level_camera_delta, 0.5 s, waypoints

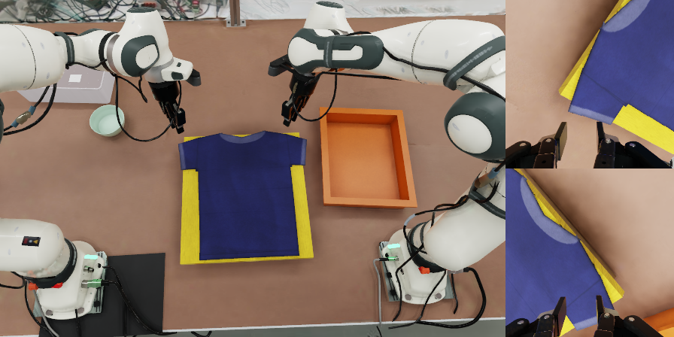R 127 933 562, -19 91 -36, 59 40 70, 37. L -227 932 534, 11 91 -39, 60 -37 -71, 36. Camera 1099, 1 92 39, 100 -1 0

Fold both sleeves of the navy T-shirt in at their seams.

R530509446516566476499 L499508460517431519501
